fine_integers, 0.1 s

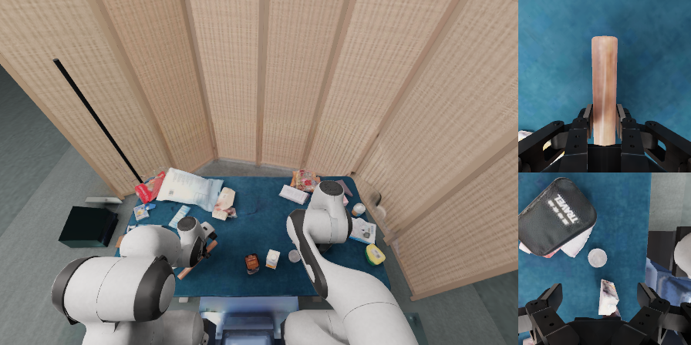R 321 -257 311, -2 -1 -100, -100 0 2, 85. L 330 221 71, 0 -1 -100, -66 -75 0, 25. Camera -40 -28 1160, 63 -2 -78, -1 -100 2
32135,-25743,31072,22073,-22082,-172,8492,33049,22115,7094,29357,-11006,64,2457

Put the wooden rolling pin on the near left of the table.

32132,-25743,31071,22072,-22082,-173,8493,31915,23192,4803,29293,-11221,-42,0
